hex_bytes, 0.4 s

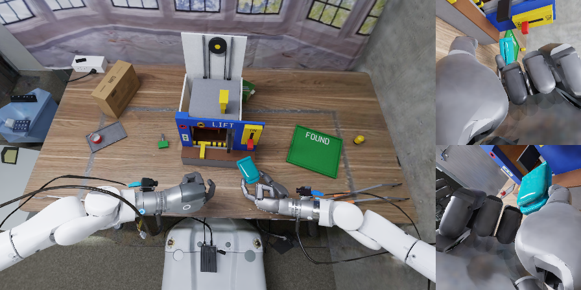R 128 743 252, -44 7 90, 90 -1 44, 48, tips -58 -131 240, -55 -191 240, -21 -141 139, -5 -146 136, 10 -156 126. L -40 689 221, 27 50 82, 96 -20 -19, 38, tips -48 139 229, -48 187 228, -19 147 133, 2 149 132, 19 156 121. Camera 880, 2 90 44, 100 -2 0

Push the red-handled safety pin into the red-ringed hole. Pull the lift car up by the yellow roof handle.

76AAB87DA62681D867FFF8008008008008008008008008008008008008008008007D078B7DA9F9710736959800800800800800800800800800800800800800800800
